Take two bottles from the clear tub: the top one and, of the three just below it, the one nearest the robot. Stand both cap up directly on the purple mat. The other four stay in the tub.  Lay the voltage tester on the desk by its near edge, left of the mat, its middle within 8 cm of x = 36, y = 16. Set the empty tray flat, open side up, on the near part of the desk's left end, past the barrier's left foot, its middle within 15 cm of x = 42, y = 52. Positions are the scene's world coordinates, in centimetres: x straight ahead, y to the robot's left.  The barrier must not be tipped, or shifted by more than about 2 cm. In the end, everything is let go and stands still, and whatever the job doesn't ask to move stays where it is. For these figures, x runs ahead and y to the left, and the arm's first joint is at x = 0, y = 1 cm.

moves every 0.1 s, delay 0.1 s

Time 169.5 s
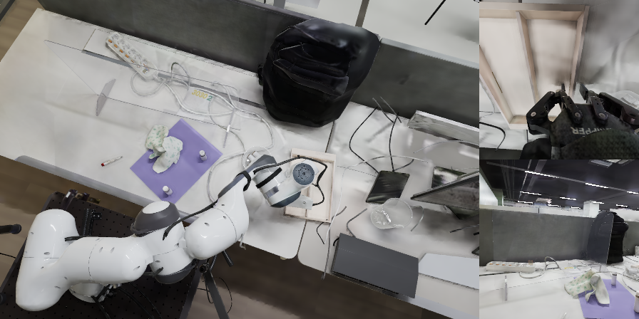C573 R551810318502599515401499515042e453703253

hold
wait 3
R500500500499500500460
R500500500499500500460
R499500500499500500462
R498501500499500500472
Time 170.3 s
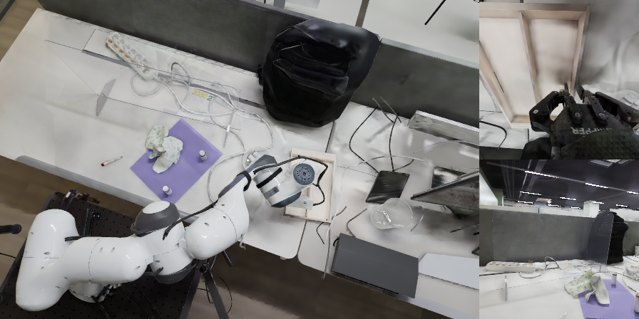C573 R551810318502599515401500516023e453703254

R498501500499500500482
R498501499499500500492
R498501499499500500495
R498501498499500500495
R498501498499500500495
R498501498
R498501498
R498501498
R498501498
R498493498
R498485499
R498472499
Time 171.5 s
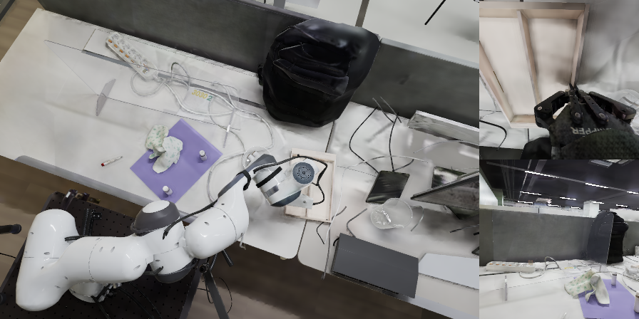C573 R551810318503599515401500516005e453703254

R499459498
R499449498
R497444497
R494447497
R492453498502499503495
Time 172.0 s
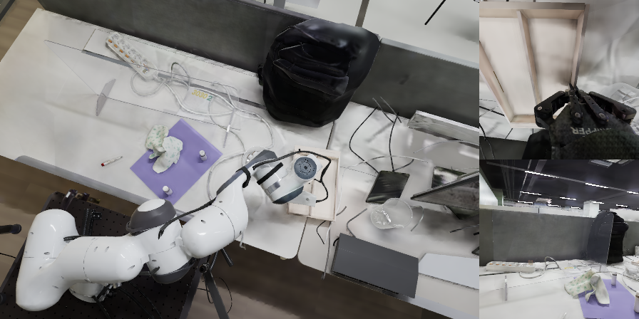C573 R553800318505599513401503516005e452697254

R490462498502499504495
R490469498503499504495
R490477499503500504495
R490483500503500504495
R490486501503500504495
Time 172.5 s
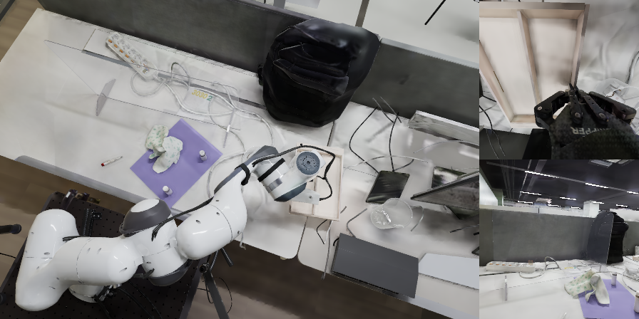C573 R553791318505599512401503516005e451692253

R491486501504499504495
R491486501504499503495
R492485501504499503495
R493487500503499503495
R495490499
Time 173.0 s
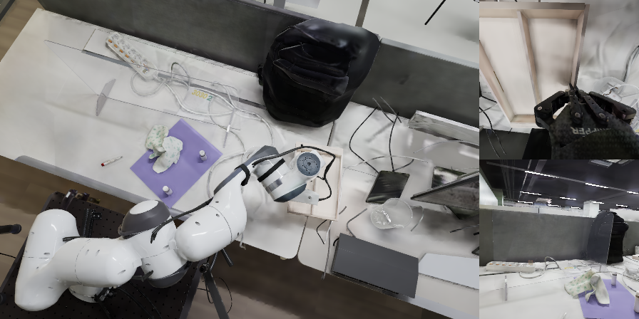C573 R552790318503599514401501517005e451691252

R497495500
hold
R500503501
R501503501
R502502501
